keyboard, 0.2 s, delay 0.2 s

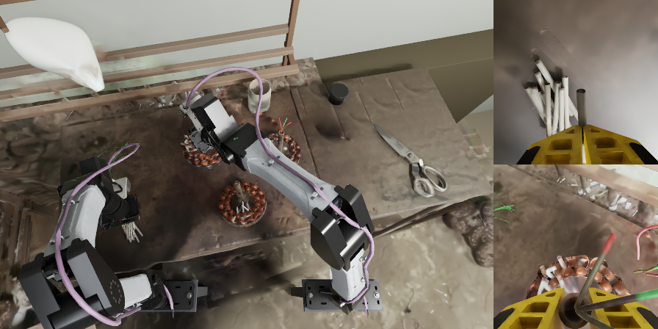R -132 674 392, -50 68 54, 73 0 68, 16. L -335 813 182, 1 100 -3, 95 0 32, 1. Camera 867, -1 92 39, 100 1 0

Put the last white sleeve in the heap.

R> a2 f6 w1 x16 L> a3 f6 s4 x1
